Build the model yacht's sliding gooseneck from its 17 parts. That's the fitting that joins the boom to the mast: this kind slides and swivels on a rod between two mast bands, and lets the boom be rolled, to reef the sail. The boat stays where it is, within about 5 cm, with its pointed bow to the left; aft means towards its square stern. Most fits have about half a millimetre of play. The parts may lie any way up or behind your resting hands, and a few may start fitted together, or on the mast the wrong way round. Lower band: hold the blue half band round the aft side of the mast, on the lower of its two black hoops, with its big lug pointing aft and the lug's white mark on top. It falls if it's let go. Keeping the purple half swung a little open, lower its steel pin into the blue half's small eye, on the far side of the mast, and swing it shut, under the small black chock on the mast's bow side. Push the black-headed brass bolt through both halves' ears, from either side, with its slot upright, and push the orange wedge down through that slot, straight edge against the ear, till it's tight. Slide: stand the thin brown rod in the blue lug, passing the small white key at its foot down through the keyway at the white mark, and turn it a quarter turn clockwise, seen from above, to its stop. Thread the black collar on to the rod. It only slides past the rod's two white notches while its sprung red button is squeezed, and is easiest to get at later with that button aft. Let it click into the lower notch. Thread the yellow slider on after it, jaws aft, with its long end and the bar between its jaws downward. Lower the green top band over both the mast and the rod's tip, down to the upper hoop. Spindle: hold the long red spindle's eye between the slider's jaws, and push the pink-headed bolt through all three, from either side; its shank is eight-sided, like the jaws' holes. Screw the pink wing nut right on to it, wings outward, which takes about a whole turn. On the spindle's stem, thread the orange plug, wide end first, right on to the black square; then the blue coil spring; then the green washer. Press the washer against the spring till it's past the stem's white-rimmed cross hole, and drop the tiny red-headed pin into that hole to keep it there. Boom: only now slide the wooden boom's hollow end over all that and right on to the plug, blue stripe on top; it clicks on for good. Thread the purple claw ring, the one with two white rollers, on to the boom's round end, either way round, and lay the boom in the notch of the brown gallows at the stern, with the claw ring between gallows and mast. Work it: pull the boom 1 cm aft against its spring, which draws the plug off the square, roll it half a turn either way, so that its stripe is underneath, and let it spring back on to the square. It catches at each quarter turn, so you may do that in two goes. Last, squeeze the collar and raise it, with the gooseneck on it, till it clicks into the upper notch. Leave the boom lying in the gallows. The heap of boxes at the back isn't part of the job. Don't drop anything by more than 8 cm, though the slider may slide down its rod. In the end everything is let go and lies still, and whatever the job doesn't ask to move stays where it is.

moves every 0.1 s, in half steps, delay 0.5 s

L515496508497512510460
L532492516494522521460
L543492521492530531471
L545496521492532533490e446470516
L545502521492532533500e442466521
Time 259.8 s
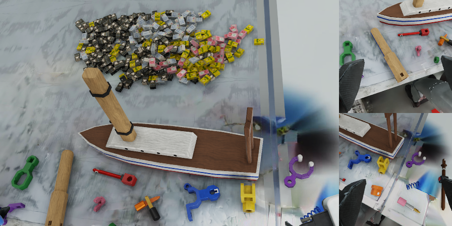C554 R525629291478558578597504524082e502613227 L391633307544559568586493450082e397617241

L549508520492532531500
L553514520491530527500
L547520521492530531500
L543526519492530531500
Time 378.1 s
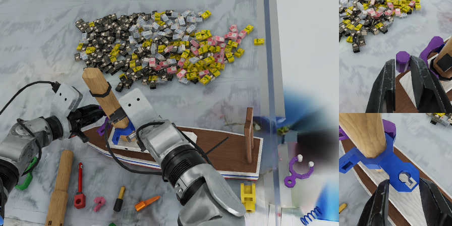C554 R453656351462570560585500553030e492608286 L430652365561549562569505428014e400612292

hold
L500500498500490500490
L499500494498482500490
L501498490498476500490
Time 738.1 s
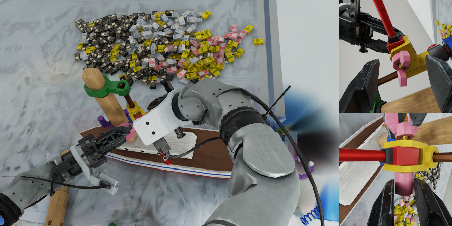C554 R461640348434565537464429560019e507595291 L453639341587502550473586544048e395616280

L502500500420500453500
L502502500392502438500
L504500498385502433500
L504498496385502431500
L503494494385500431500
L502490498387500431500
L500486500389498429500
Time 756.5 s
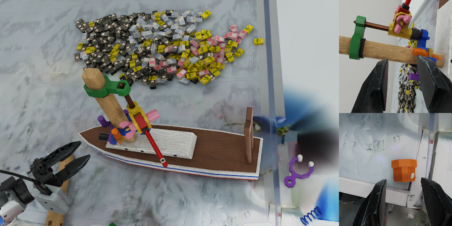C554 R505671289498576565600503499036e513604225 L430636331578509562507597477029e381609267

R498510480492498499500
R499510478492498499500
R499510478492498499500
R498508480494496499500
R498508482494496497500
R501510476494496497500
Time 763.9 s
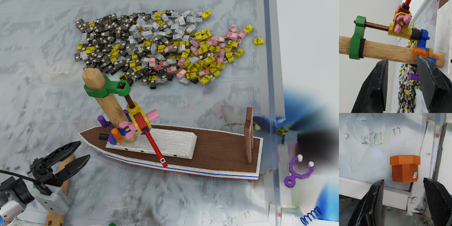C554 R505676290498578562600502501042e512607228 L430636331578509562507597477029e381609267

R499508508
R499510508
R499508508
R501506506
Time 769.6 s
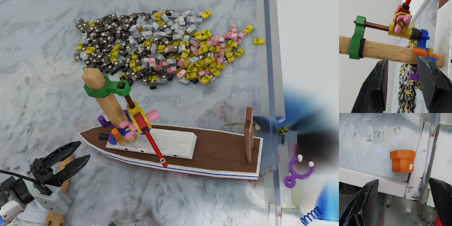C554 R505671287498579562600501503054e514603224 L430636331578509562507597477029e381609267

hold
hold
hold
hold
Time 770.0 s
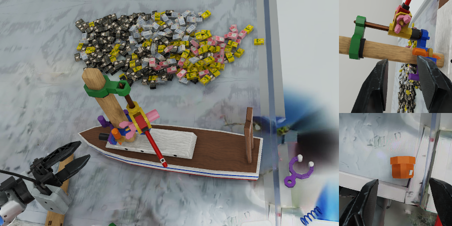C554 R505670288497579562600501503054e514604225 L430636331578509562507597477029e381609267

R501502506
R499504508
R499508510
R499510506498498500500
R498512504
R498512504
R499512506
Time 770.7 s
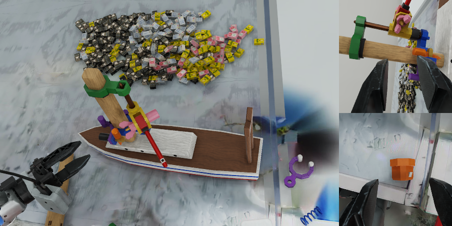C554 R505670289497578562600501503054e514604225 L430636331578509562507597477029e381609267

R497510506
R498510504
R498510504
R496512504
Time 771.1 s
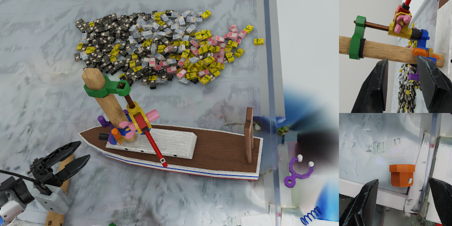C554 R505671291497578563600501504054e514605227 L430636331578509562507597477029e381609267

R497512506
R499512506500500500500
R499510506
R499510506
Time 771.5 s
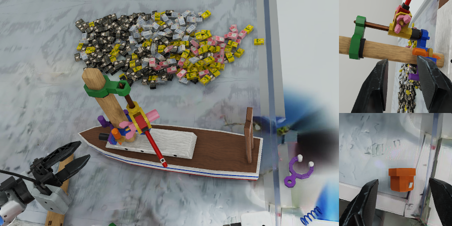C554 R505672293497578562600501504054e514606229 L430636331578509562507597477029e381609267

R497508508
R497510508
R497510508
R499510508
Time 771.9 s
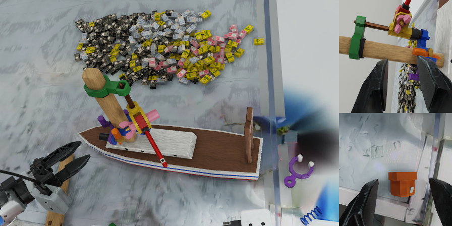C554 R505674294497578562600501503054e513608230 L430636331578509562507597477029e381609267

R499510508
R499510508
R497510508502498500500
R497510508
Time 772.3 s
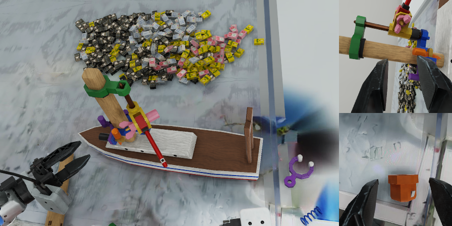C554 R505675295497578562600501503054e513609231 L430636331578509562507597477029e381609267

R497510508
R497508508
R497506506
R498504502
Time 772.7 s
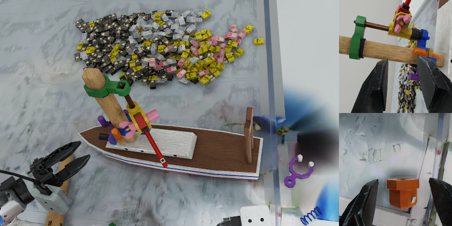C554 R505676297497578562600501503054e512610233 L430636331578509562507597477029e381609267

R498502502
hold
hold
hold
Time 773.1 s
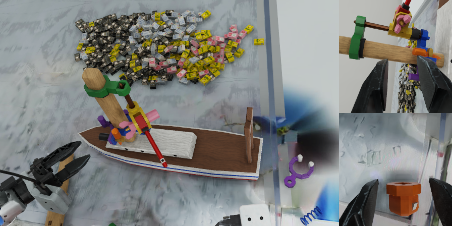C554 R505678298497578563600501503054e512611234 L430636331578509562507597477029e381609267

hold
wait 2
R498500500500500500460
R498500500500500500460
R500500500500500500460
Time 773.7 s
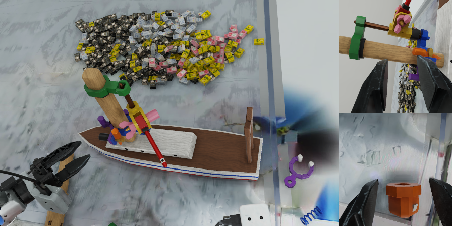C554 R505678298497578563600501504054e512611234 L430636331578509562507597477029e381609267

R500498500500500500464
R500498500500500500465
R500500500500500500464
hold
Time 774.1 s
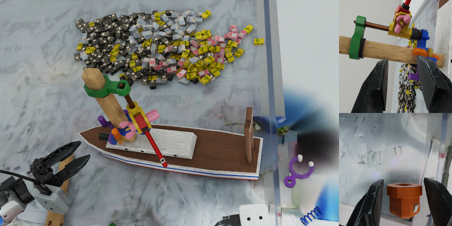C554 R504678298497578563600501504039e512611234 L430636331578509562507597477029e381609267

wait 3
R500482500 L513502490486502498500
R498464498 L524504479469504494500
R483448510499494508490 L533500472460504489500
R470444522496490519490 L535498472458504489500
R457446529495486525490 L535500470458506489500
R451446530493484529490 L535500470458506489500
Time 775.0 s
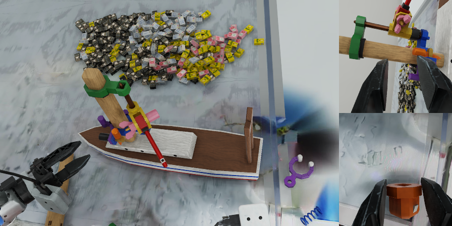C554 R504678298497578563600501504036e512611234 L431637331578510562507597475029e381609266

R449452528494482531490 L535502470456506489500
R450456524494480531490 L536502468456504489500
R450460522494480531490 L536502468456504487500
R452462520494480531490 L536502466456506487500
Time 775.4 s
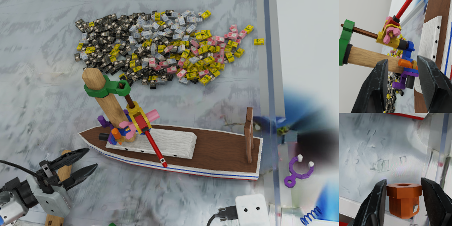C554 R502670300490578562599506508036e515609234 L435638326580520556510589455029e381609264

R454464520494482531490 L536504466454506489500
R456468519494482531490 L536502466454506489500
R458470519491482529490 L536502466456506489500
R458470519491480529490 L536502466456506489500
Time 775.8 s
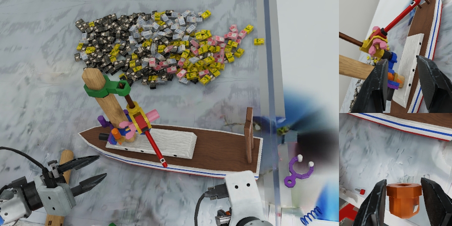C554 R493663306470577557595523519036e518608240 L441638321583528548513574434029e380608263

R456470517491480529490 L536502464456506489500
R455470515491480529490 L538502463456508489500
R456470517493482529490 L536502464458508489500
R462470517493484527490 L534502468463506490500
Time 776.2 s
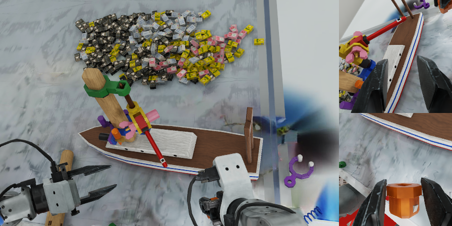C554 R485657310451571550587540529036e520608247 L446639316586534538515553417029e380608263

R469474514494488521490 L527502471469504492500
R475476513496490517490 L523500475475504493500
R479478513498492514490 L520498480481504494500
R483478512497494512490 L518496484485506496500
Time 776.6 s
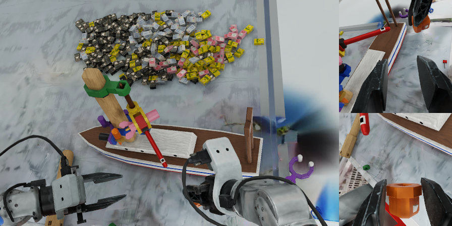C554 R477652313434563541575554538036e520609255 L451640311589538526515530406029e381609264

R487482510497496510490 L516496486487504495500
R489482509499496510490 L512498486489504495500
R489482511499496508490 L512498486491504495500
R489482511501496508490 L513496488492504497500
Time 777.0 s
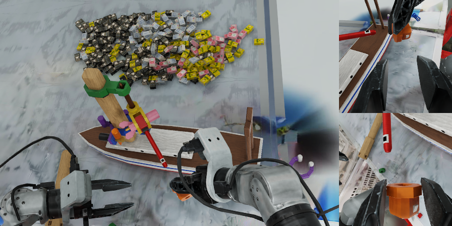C554 R472648315425557533566563541036e519609260 L455641307591538518514513402029e382610265

R489482509501496508490 L511498491492502497500
R491484509499498508490 L511498489492502497500
R493486511 L511496491496504496500
R495488509 L509496491
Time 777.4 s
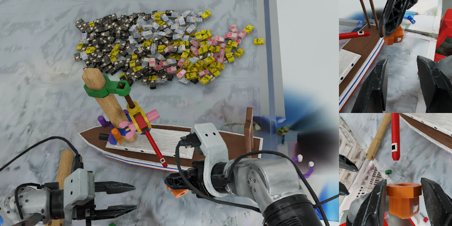C554 R470646316421554530561567542036e519609263 L457641305592537514513506401029e383610266

R497488506 L507496493
R497488506 L505498493
R499488506 L505496495
R499488506 L505496495
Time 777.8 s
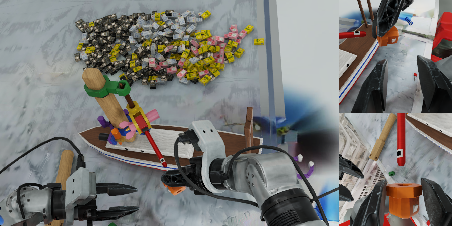C554 R469645317419552528559568543036e518608265 L457641305592537513513501401029e383611266

R499488506 L505496495
R499488506 L505498495
R499488506 L505498495
R499488506 L505498495
R499488506 L504498496
R499488506 L504498498
R499488508 L504498498
R499492506 L504498498
R500496504 L504498498
L504498498
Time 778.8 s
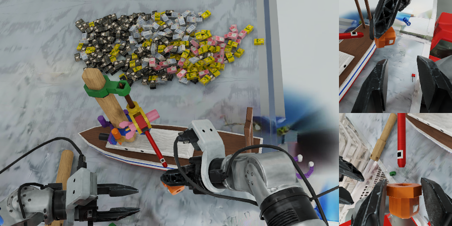C554 R468645317419551528558569543036e518608265 L458641304592537511512500401029e383611266

L504498498
hold
hold
hold
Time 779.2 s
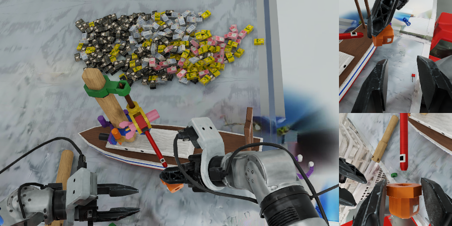C554 R468644318418550528558570543036e518608266 L458641304592537511512500401029e383611266

R499498506
R499496508498500500490
R497496508
R497498506
R493500507
R495500507
R496502502
hold
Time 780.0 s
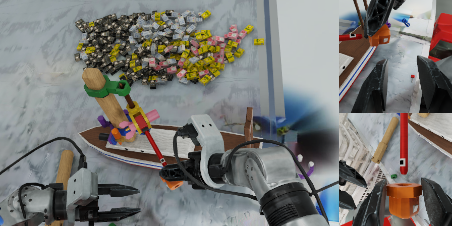C554 R468643319418550528558569543036e518608266 L458640304593536511511500401029e383611266

hold
hold
hold
hold
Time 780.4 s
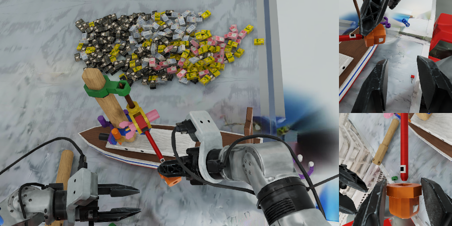C554 R468643320418550528557570543036e517608268 L458640304593536511511500401029e383611266

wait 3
R498500502498502498490
R498498504
R495496507
R495494511
R495494511
R497496510
R495496509
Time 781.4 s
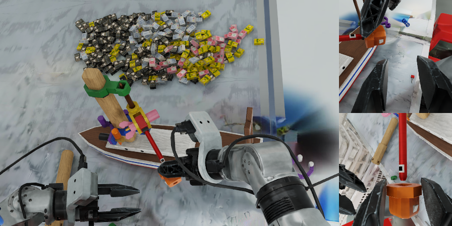C554 R467644320419551527558570542036e517608268 L458640304593536511511500401029e383611266

R495496511
R495498511
R497498508
R495500509
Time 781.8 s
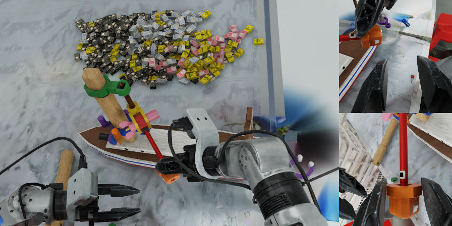C554 R467643322419551528558570542036e516608270 L458640304593536511511500401029e383611266

R495498509
R495498511
R497498508
R497498508
